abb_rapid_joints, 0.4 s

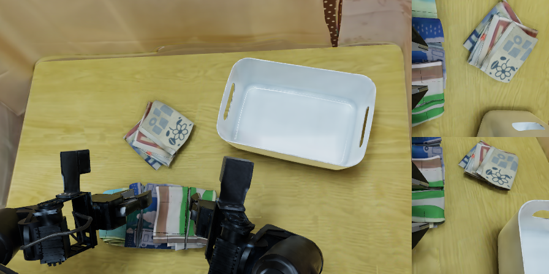R joints 3 -26 43 -121 -87 47 -56, 236 33 111, 26 46 -85, 23 -88 -41, 44. L joints 39 64 -31 -140 83 -4 49, 190 179 117, 48 -19 -86, 25 -90 34, 44. Camera 218 -135 860, 18 29 -94, 38 -90 -20
T_ROB_R: MoveAbsJ [2.8,-26.4,42.5,-120.8,-86.6,46.6,-56.0], vmax, fine, tool0;
T_ROB_R: g_MoveTo 43.6;
T_ROB_L: MoveAbsJ [38.6,64.4,-31.5,-139.9,83.1,-4.1,48.9], vmax, fine, tool0;
T_ROB_L: g_MoveTo 43.6;

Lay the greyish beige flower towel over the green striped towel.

T_ROB_R: MoveAbsJ [0.9,-16.8,43.0,-114.1,-86.6,42.5,-62.0], vmax, fine, tool0;
T_ROB_L: MoveAbsJ [30.8,75.0,-24.7,-133.5,97.3,6.0,36.8], vmax, fine, tool0;
T_ROB_L: g_MoveTo 44.3;
